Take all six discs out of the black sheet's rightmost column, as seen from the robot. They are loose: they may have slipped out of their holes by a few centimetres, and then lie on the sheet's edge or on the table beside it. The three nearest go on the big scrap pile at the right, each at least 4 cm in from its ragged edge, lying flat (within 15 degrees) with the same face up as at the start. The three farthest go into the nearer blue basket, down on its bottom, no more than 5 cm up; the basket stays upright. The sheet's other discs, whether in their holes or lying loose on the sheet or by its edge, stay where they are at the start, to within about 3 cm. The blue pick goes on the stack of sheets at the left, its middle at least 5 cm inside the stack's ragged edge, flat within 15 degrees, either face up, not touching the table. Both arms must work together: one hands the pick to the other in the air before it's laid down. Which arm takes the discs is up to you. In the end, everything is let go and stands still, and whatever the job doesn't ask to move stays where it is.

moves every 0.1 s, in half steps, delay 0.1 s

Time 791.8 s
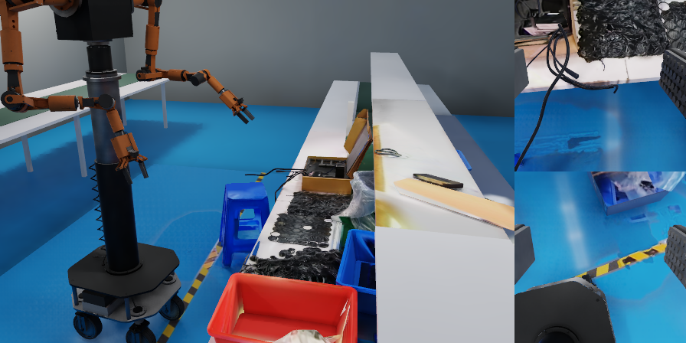C520 R382662671534592478444501417073e284579659 L494633804569568475467499406073e366580856 E500552

hold
hold
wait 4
L498508494499498503500e503500497
L490530478492496512500e511500489
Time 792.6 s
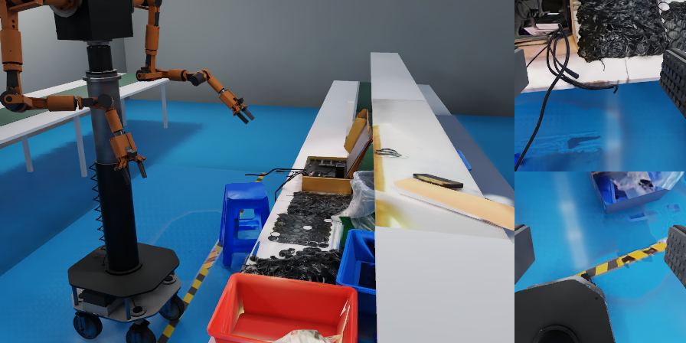C520 R382662671534592478444501417073e283579659 L494633803569568475467499406073e367580855 E500552

L479560456483492523500e522500479
L467582435478486534500e535498468
L452598418476482543500e542496459
L436604404474480550500e550494451
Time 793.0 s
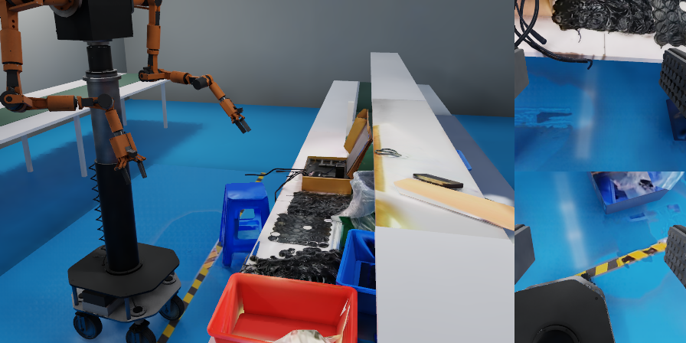C520 R382662671534592478444501417073e283579659 L487650791554579470480477405073e373579849 E500552

L422604395474476557500e557490447
L409592395476472562500e560486443
L396584398482470565500e562480438
L387568404487468567500e560476439
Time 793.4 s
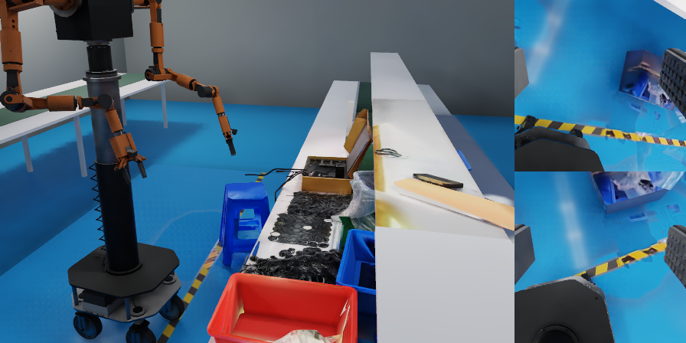C520 R382662671534592478444500417073e283579659 L467672769521590463517459410073e385576838 E500552

L385550415495468566500e560472439
L386532425500468562500e557468442
L396514439502470557500e549468449
L408502453506472551500e544468453
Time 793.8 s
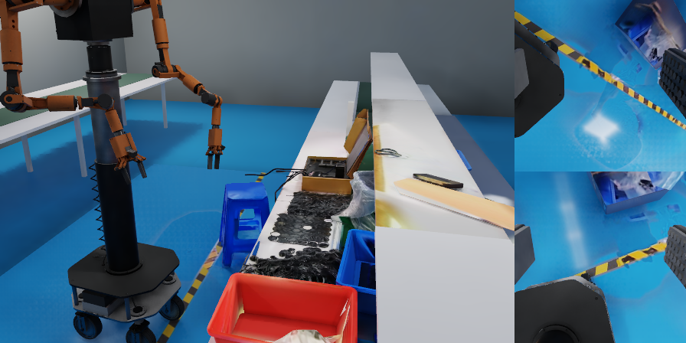C520 R382662671534592478444500417073e283579659 L442681753486591462556475421073e397570826 E500552

L422494463509474541500e537472461
L434490473509480535500e529474468
L453490483507486525500e522478474
L477492489503492514500e511488485
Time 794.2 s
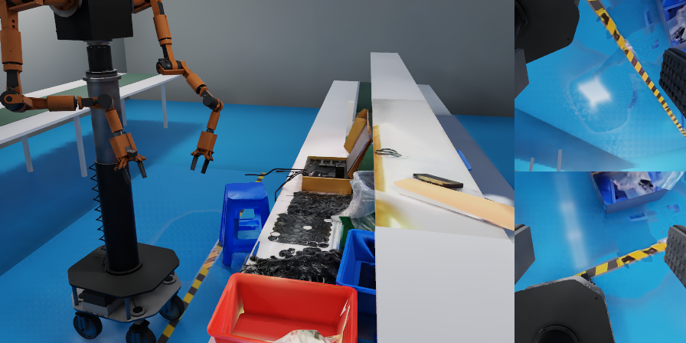C520 R382662671534592478444500417073e283579659 L428679747468588464572498431073e403566819 E500552

L492496496e506494493
hold
hold
hold
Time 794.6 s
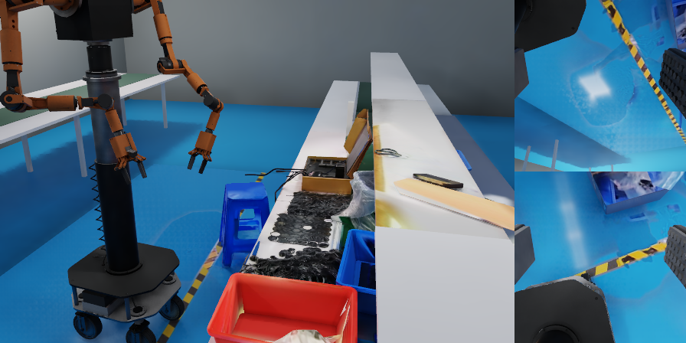C520 R382662671534592478444500417073e284579658 L426679747466587464573500431073e405564817 E500552

hold
B505500503
B510499505
B515499506
B518499506
B520499506
B520498506
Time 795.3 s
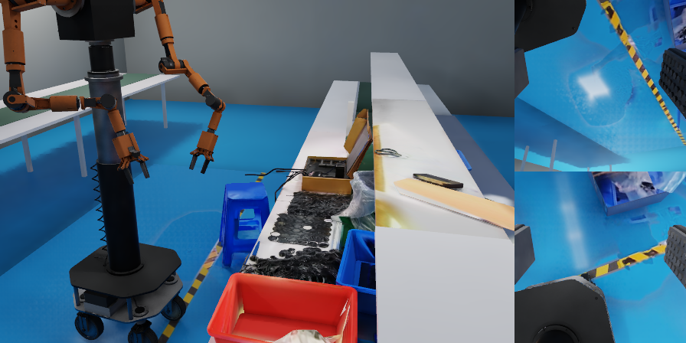C520 R386662670534592478445500416073e288579657 L430679746466587463573500432073e407564817 E500552

B520498506
B520498506
B520498506
B520498506
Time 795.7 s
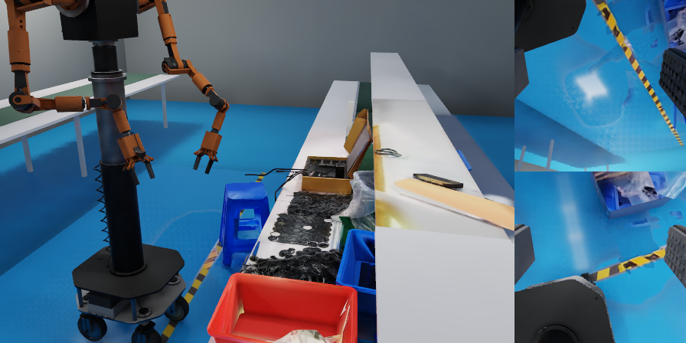C520 R392662669534592479446500416073e293579655 L435679745467587463574500433073e411564816 E500552

B520498506
B520498506
B520498506
B520498506
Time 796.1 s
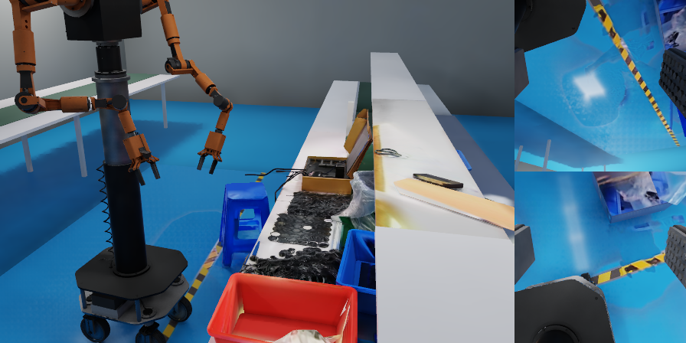C520 R398662667534592479447500415073e299579652 L439679745467587463575500434073e415564815 E500552

B520498506
B520498506
B520498507
B520498507
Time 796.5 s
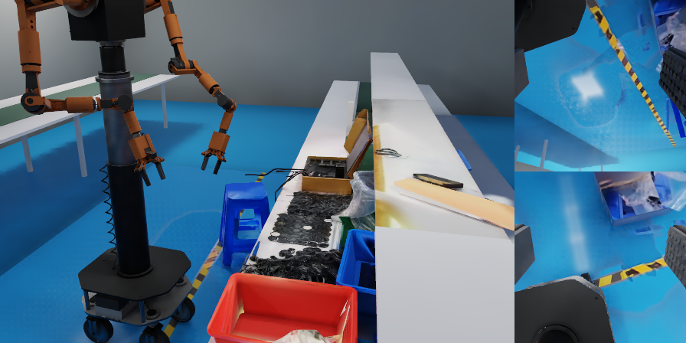C520 R403662666535592480448500414073e305579650 L444679744468587462576500435073e419564814 E500552

B520498506
B520498506
B520498506
B520498506
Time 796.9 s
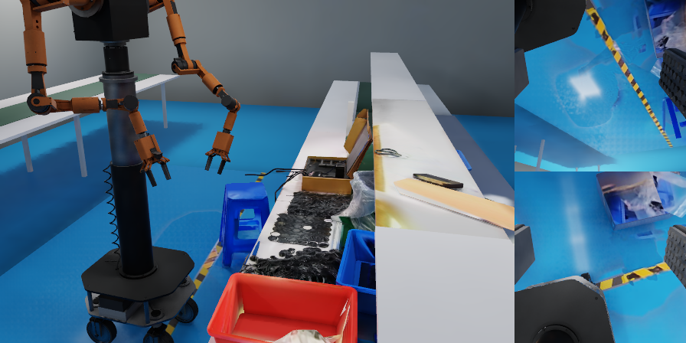C520 R409662665535592480449500414073e311579647 L449679743468587462577500436073e423564813 E500552

B520498506
B520498506
B520498506
B520498507
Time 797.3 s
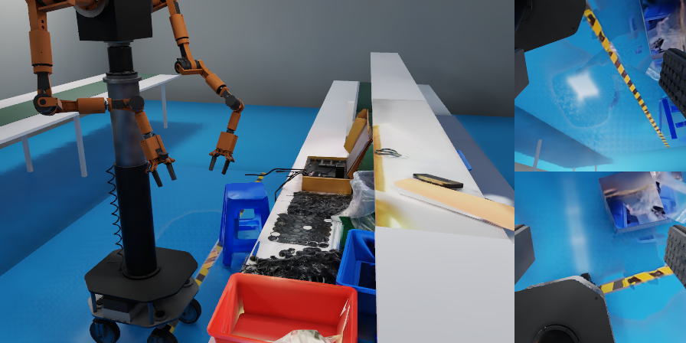C520 R415662664535592480450500413073e317579645 L454679743469587461577500437073e427564812 E500552

B520499507
B520499506
B519499506
B520499506
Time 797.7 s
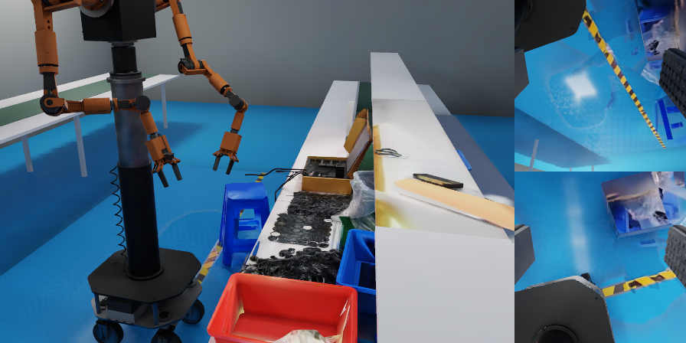C520 R421662663535592481452500413073e323579643 L459679742469587461578500438073e431564811 E500552

B520499506
B520499506
B520499506
B520499507
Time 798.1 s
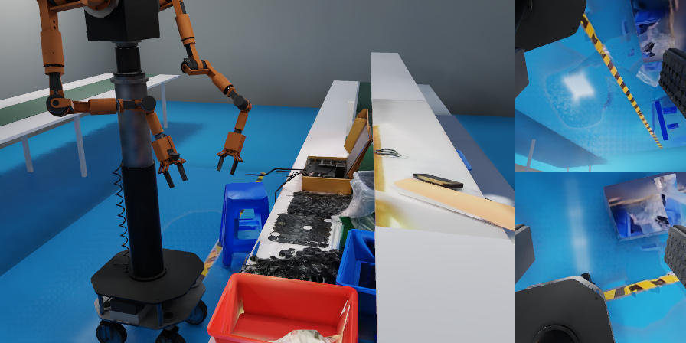C520 R426662662536592481453500412073e329579641 L463679742470587461579500439073e435564810 E500552

B520499507
B520500506
B520500506
B520500506
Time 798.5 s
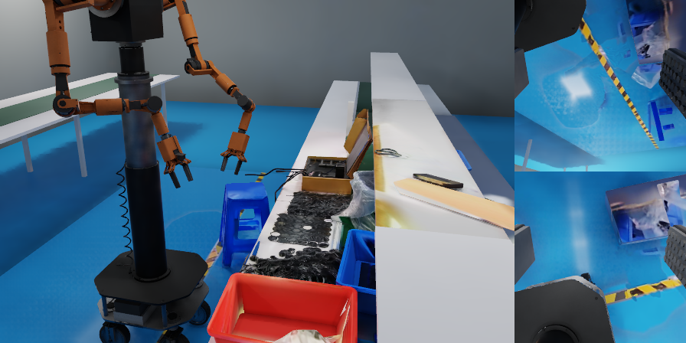C520 R432662661536592482454500411073e335579639 L468679742470587460580500440073e438564810 E500552

B520500506
B520500507
B520500506
B520500506
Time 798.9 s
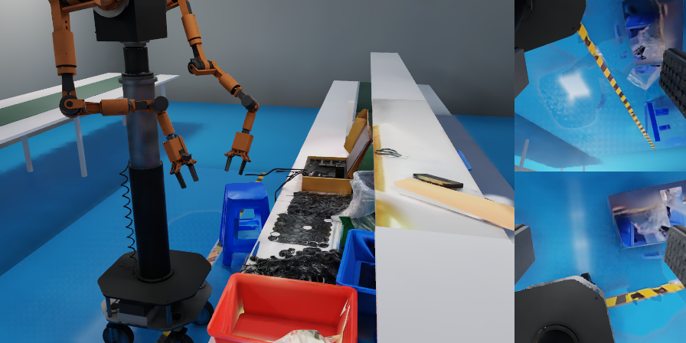C520 R438662661536592482455500411073e341579637 L473679741471587460580500441073e442564809 E500552

B520499506
B520499506
B520499506
B520500507
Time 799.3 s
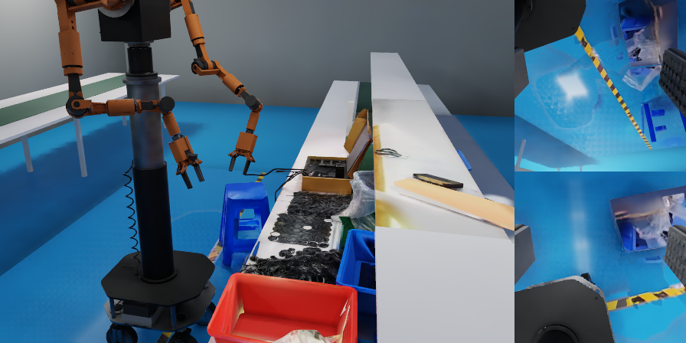C520 R444662660536592483456500410073e347579635 L478679741471587459581500442073e446564808 E500552

B520500507
B520500506
B520500506
B520500506
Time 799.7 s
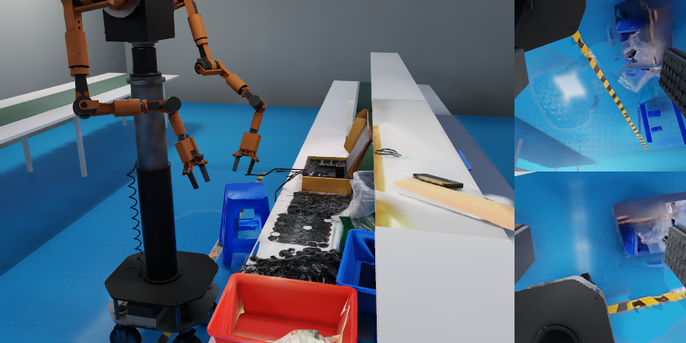C520 R450662659537592483457500410073e354579633 L482679741472587459582500443073e450564808 E500552

B520500506
B520500506
B520500507
B520499506
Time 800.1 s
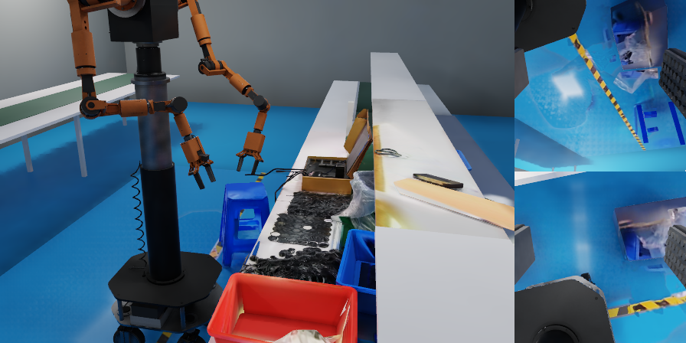C520 R455662659537592484458500409073e360579632 L487679741472587459583500444073e454564807 E500552

B520499506
B520499506
B520500507
B520500507
